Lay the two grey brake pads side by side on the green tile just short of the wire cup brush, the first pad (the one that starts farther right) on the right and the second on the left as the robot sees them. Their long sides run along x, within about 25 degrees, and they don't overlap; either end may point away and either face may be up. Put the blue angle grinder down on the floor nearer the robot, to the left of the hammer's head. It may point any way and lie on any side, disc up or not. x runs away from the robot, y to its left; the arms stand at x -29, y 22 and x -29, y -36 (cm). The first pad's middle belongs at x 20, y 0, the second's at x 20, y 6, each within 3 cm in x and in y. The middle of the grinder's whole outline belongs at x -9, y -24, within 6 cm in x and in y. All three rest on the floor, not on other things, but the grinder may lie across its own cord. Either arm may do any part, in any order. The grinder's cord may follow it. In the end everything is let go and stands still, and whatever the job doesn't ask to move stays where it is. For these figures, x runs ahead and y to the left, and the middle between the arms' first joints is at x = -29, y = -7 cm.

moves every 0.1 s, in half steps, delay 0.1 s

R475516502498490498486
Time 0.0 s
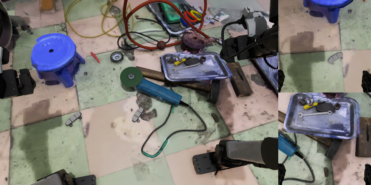C562 R578614348492589546598500517094 L414615318494588547598497518094

R451532503496480497486
R430544504495472495492
R422542506497468495500
R425538509499470494500
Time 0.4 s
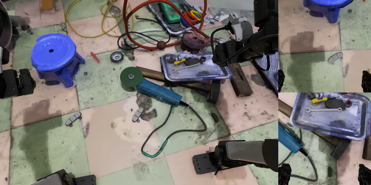C562 R570620348487591540596501528080 L414615318494588547598497518094

R427540511499470492500
R428544514497470491500
R428548515497470491500
R428550515497470491500
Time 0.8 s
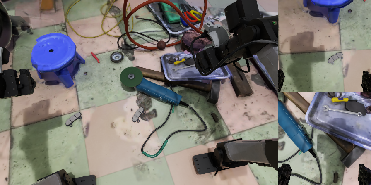C562 R557626348482592535590501544080 L414615318494588547598497518094

R426548513497468491500
R425546513497466491500
R425548513497466491500
R425550511497466491500
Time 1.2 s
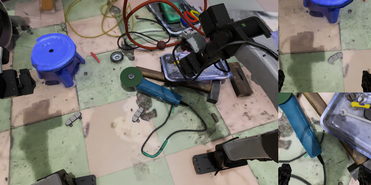C562 R545634349479594528581500558080 L414615318494588547598497518094

R425552509496464491500
R425554509495464493500
R428558507495464493500
R426556507497464495500
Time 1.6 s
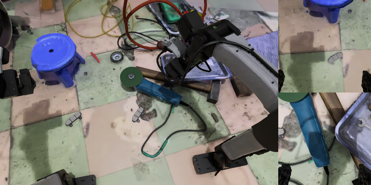C562 R535642350479595522572500570080 L414615318494588547598497518094

R430558506497462495500
R436558503497464495500
R443552502496466497500
R449544499496470499500
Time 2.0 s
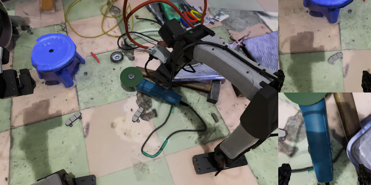C562 R524653352480597515558499581080 L414615318494588547598497518094

R462530497498478502500
R468524496498482502500
R472522495497486504500
R473526491496488501500
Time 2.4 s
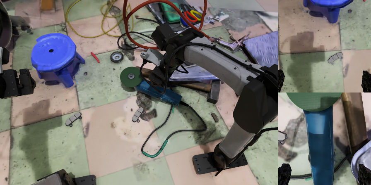C562 R520657353479597514551499586080 L414615318494588547598497518094

R475528489496488501500
R478530488494490501500
R480530486494490501500
R482530487494490499500
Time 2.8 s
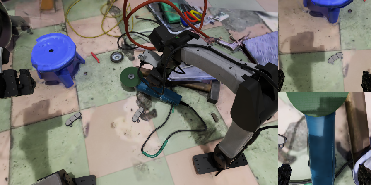C562 R518659353479597513549499587080 L414615318494588547598497518094

R482528487494490499500
R484522487494490499500
R488518488494492501500
R490514486494492501500
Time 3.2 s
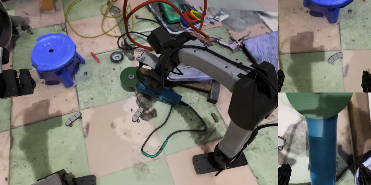C562 R516662354479597513548499588080 L414615318494588547598497518094

R491512484494494501500
R491512484494494499500
R493512484494494499500
R492512486494494499500
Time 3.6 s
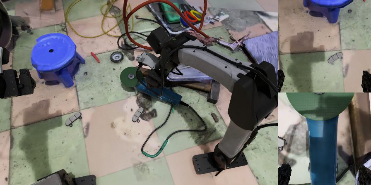C562 R516662353478597513547499588080 L414615318494588547598497518094

R496510489494496499500
R499506492
R501502494
R503500494
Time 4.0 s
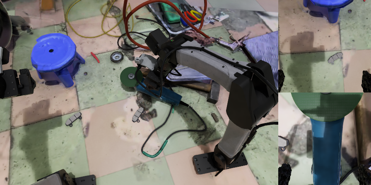C562 R515664352478597510546501589080 L414615318494588547598497518094

R503500496
R503500496
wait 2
R504520503
R505540507500498500500
R504566511
R498574520
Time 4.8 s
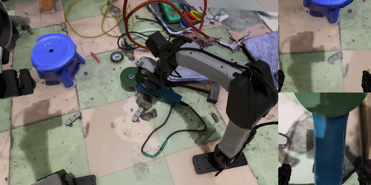C562 R516666351479597508545502589080 L414615318494588547598497518094

R495552528507500505500
R493540529509500508500
R490530531511500508500
R491534527509502508500
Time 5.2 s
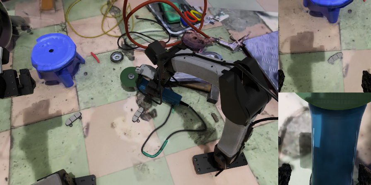C562 R516677350480598505543504590080 L414615318494588547598497518094

R494534523507502505500
R494522521507502505500
R494516523509502506500
R496512522509502506500
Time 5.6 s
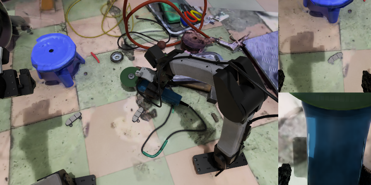C562 R516682350480598506543503590080 L414615318494588547598497518094

R498516520507504505500
R498518520506504503500
R498520520506504503500
R498518520506504503500
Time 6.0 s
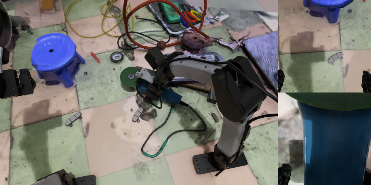C562 R516685351479598507543503590080 L414615318494588547598497518094

R499512518506504503500
R498506520506504503500
R498502520506504503500
R501500518506504503500
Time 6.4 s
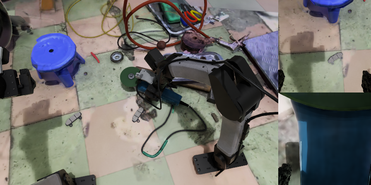C562 R516687351479598507543503590080 L414615318494588547598497518094

R501500518506504503500
R501500518506504503500
R501500514504504503500
R502500511
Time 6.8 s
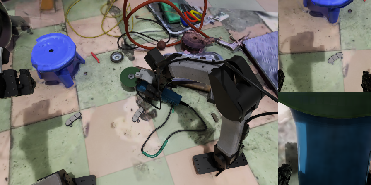C562 R515687352479597508543502590080 L414615318494588547598497518094

R503502507
R504502503
hold
hold
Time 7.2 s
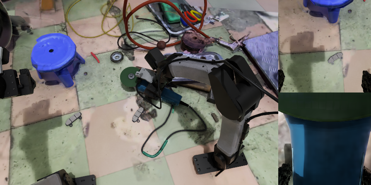C562 R515687353478597509543501590080 L414615318494588547598497518094

R502500500500500500460
R502500500500500500460
R500498498500500500468
R499500494498498500471
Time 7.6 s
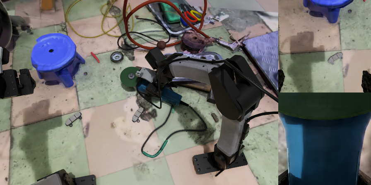C562 R516687354478597510544501590059 L414615318494588547598497518094

R499500494498498500471
R499500494498498500471
R499472494
R499444496
R496410497
R496378497
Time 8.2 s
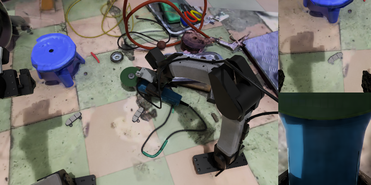C562 R516687353479597510544501590059 L414615318494588547598497518094

R497362495501516504490
R492352501509532508490
R493354495514548513490
R492358497516542515490
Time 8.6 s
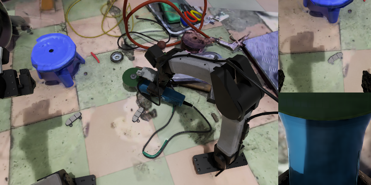C562 R519684351486599504548503587058 L414615318494588547598497518094

R496352479518546515490
R491362480517534517490
R500374465515540517490
R510390455516548515490
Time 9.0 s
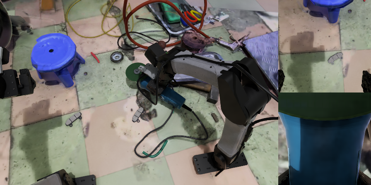C562 R520678350488599509563501578058 L414615318494588547598497518094

R518402446516556513490
R517408440514562515490
R510408455521560516490
R504406480531562520490
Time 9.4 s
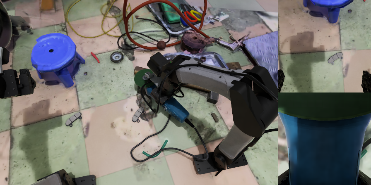C562 R527679336495600504579501561058 L414615318494588547598497518094

R500408500539564519490
R499416504541564520490
R497434508539560519490
R494450511537556519490
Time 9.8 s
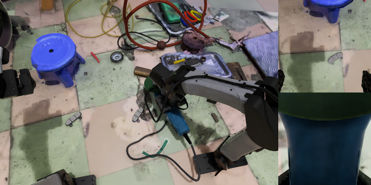C562 R531679327500600506592497538058 L414615318494588547598497518094

R487462526537542519490
R479466539539528519490
R475470546537520519490
R479478549536514515490
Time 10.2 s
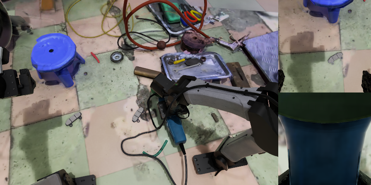C562 R533683323501600508597497523058 L414615318494588547598497518094

R479468551534512514490
R479470551530512512490
R479476549528510511490
R479478549528510511490
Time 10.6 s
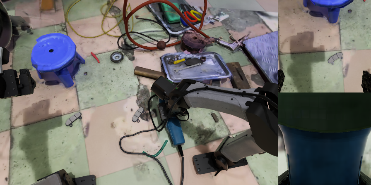C562 R533685323500599511598498521058 L414615318494588547598497518094

R479486547528508511490
R479492547528508511490
R477496547528506511490
R477496547526506511490
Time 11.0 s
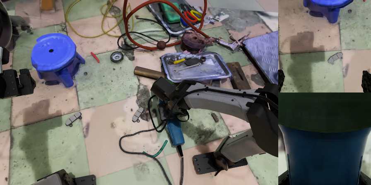C562 R533685323500599512598498521058 L414615318494588547598497518094

R477502547525506511490
R477508547525506511490
R477510547525506511490
R477510547525506511490
R477510547525506511490
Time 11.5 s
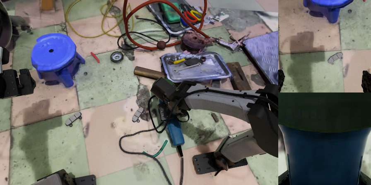C562 R533685323500599513598497521058 L414615318494588547598497518094

R477510547523506510490
R477510547523506510490
R477510547523506510490
R477510547523506510490
R477510547523506510490
R477510547523506510490
R477510547523506510522 L508528499497512504471
R477510547523506510522 L516556501493524505471
R478484545523506510519 L522580500490536508484
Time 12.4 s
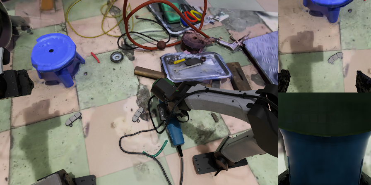C562 R532687324498599515598499521069 L414618318495589545598497517073

R490444535517506505500 L526576501494544511500
R496430524514506502500 L528554505502542513500
R496402522512504502500 L527546509504542511500
R502386513510504500500 L526544511506542511500
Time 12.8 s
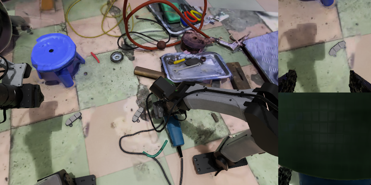C562 R530685327495598520598501519079 L417633316499593537600500502065

R507376507506502499500 L527554509502542511500
R509404504 L523534506505532507500
R524406500506502499500 L523534508505534507500
R542408493505500497500 L523538508505536507500
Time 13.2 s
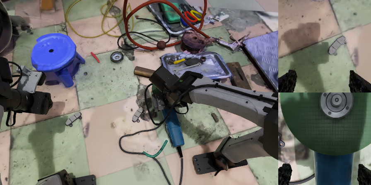C562 R528672330493597524598502518079 L419642316502594534599503486065

R550394495507500495500 L530556503501540508500
R563396499509498497500 L530562503499542508500
R580408498509496496500 L530562505499542508500
R596424495507496493500 L527562507499542508500
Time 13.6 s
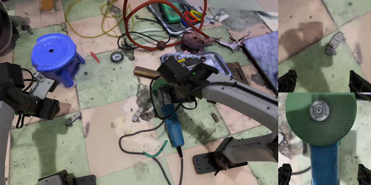C562 R532662331492596526599504516079 L422651316504595531596505472065

R597432493507492493500 L525566507497542508500
R595438493507490495500 L525572507495542507500
R591442492507488497500 L523574506494542509500
R561456487503486496500 L517552505497532508500
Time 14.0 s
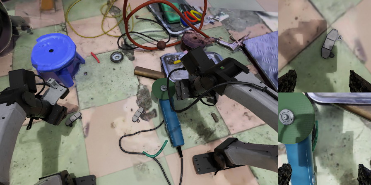C562 R547654333495595531599502512079 L426661315507596527589506455065

R556458484502484498500 L515550505497532508500
R553458485502484498500 L511550504497532508500
R561452489506486501500 L514558501494532509500
R551450489508486501500 L513556496493530507500
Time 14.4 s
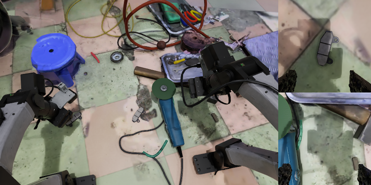C562 R560650334496595531599500511079 L428671316508597523580507441065

R529456487506484501500 L508538499497522508500
R519458487506484501500 L504532499497518506500
R516460489506486503500 L507532497497514506500
R518460489508488503500 L507534493495512503500
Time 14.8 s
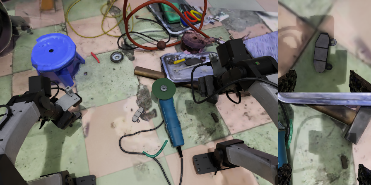C562 R567648334496595532599500513079 L429676316508597521575508434065

R514458488508488503500 L508532491495510503500
R510458488508488501500 L506528491495510503500
R510460490508490501500 L505526493495510503500
R510462490508490501500 L506528491495510503500
